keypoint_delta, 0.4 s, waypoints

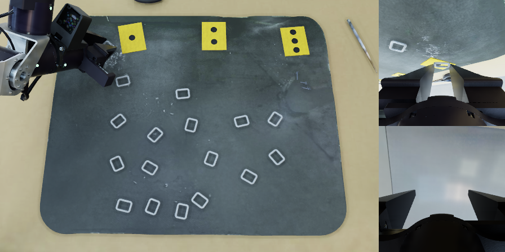R 350 532 244, 18 -2 98, -98 12 18, 88. L -154 675 402, 48 70 53, -74 0 67, 24. Camera 706, -1 94 35, 100 1 0

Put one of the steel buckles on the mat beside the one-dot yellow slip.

L484513531504498500497498506
